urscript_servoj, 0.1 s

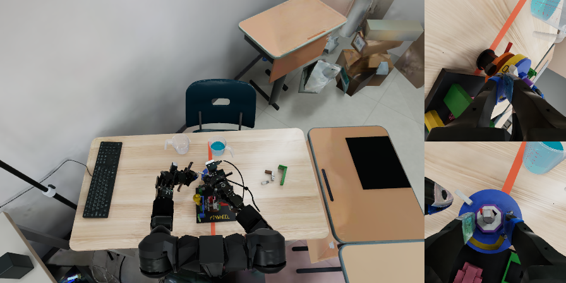R joints 25 6 -42 66 21 -12 -35, 391 1 101, 66 27 -70, 39 -92 1, 32. L joints -36 -8 5 36 -71 13 57, 395 66 81, 36 -65 -67, 54 -44 72, 0. Camera -87 -10 1242, 50 0 -87, -3 -100 -2
servoj([0.4382, 0.1000, -0.7253, 1.1497, 0.3748, -0.2156, -0.6169]) # right
rq_move(167) # right
servoj([-0.6217, -0.1313, 0.0879, 0.6199, -1.2326, 0.2273, 0.9866]) # left
rq_move(255) # left

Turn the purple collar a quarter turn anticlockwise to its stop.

servoj([0.4725, 0.1617, -0.7402, 1.1358, 0.4184, -0.0304, -0.6000]) # right
rq_move(204) # right
servoj([-0.6304, -0.1295, 0.0885, 0.6111, -1.2317, 0.2264, 0.9851]) # left
